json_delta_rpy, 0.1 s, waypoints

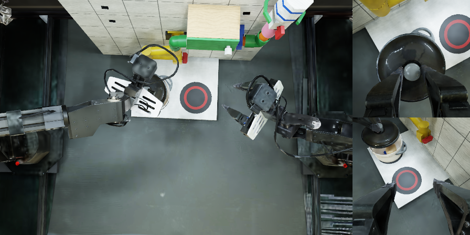R 121 -136 191, 43 71 -56, 85 -52 0, 52. L 149 97 129, 38 -22 -90, -46 -89 2, 26. Camera -2 0 949, 9 1 -100, 1 -100 -1

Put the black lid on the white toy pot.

{"right": {"position": {"x": -0.2, "y": -2.2, "z": -17.0}, "rotation": {"roll": -2.3, "pitch": 0.5, "yaw": 0.0}, "grip": 0.78}, "left": {"position": {"x": 5.0, "y": -8.1, "z": -7.7}, "rotation": {"roll": 0.0, "pitch": -0.4, "yaw": -0.2}, "grip": 0.28}}
